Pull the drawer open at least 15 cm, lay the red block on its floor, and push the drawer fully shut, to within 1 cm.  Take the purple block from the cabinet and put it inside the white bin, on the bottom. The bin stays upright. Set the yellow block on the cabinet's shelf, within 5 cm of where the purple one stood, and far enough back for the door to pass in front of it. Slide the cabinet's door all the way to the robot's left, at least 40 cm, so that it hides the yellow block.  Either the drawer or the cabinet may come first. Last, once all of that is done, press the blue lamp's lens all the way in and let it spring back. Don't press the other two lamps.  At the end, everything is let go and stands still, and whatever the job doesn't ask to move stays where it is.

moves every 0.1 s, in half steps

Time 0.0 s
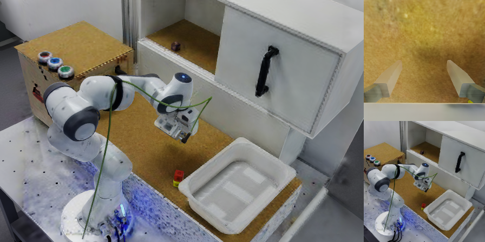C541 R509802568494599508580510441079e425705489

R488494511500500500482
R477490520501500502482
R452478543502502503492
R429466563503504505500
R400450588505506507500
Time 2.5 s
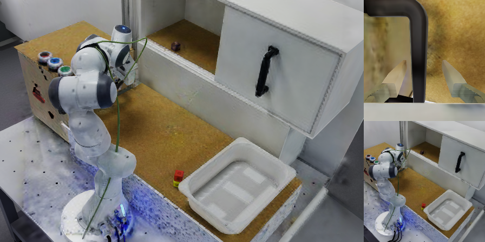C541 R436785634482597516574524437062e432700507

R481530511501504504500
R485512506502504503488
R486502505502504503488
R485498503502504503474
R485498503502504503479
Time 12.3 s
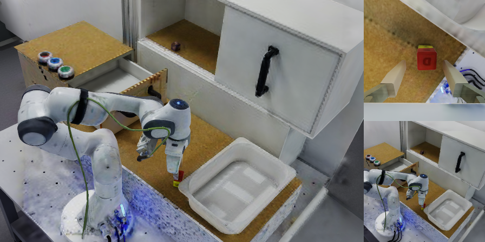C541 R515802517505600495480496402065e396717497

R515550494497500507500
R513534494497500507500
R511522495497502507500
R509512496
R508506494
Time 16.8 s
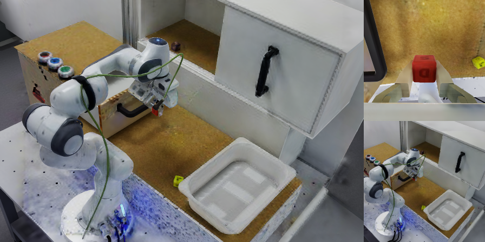C541 R489768572501600500575499433034e415713479

R434428662504416509490
R432428663504416509490
R427434659504416509490
R423438657502416511490
R413454649502414511490
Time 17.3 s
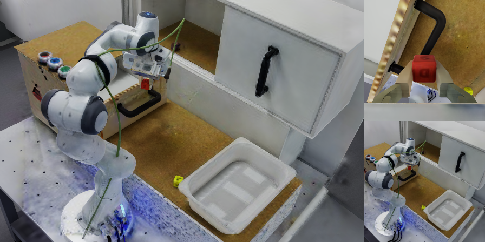C541 R475757600498600501598502480034e429704490

R405468645505414511490
R393488638505414511490
R385504630505416511490
R376522624507416510490
R371534622507416510490
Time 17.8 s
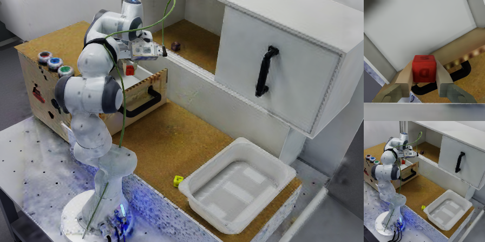C541 R454758622494600498595506532034e438699506

R372544614510416510490
R374550610508418512490
R395564594508432512490
R412576580507444510490
R436594558507464510490
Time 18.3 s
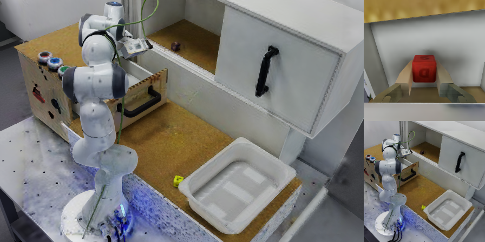C541 R434769637492600496573508568034e440699520

R454606539506478508490
R470606520507488507490
R480602506506494505490
R487582499506496505490
R489564498506496505490
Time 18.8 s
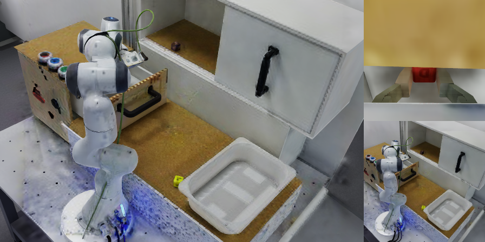C541 R428791641491599495568510573034e441700528

R493542500509496506490
R492528503509496506490
R492520503509496506490
R492516503508496504490
R492516503506496505490
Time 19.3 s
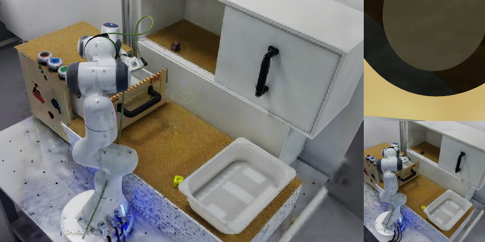C541 R428797641491600495568509573034e441700529

R492518503506496505490
R493518505506496505490
R493518505506498505490
R493516505506498505490
R493516505506498505490
R495516503506498505490
R494516502506498505490
R494516502506498505490
R494516502506498505490
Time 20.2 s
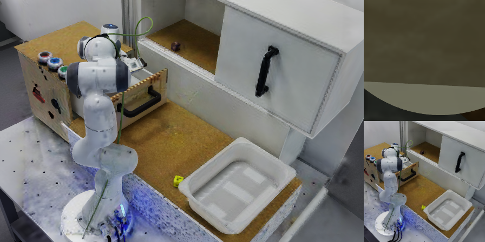C541 R427798641491600496567509573034e441700529

R494516502506498505490
R494516502506498505490
R496512501506498505529
R500500500500500500529
R500500500500500500523
R503500501500500500505
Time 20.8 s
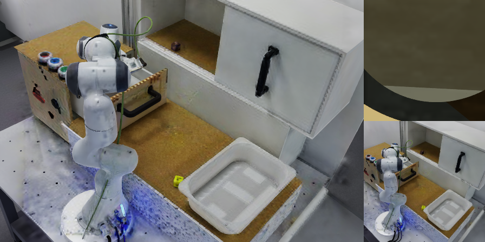C541 R427797642491600496567509574061e441700529

R502510499
R502510499
R507492495
R509472492
R518434483
R527396476
R537348470
R544316462
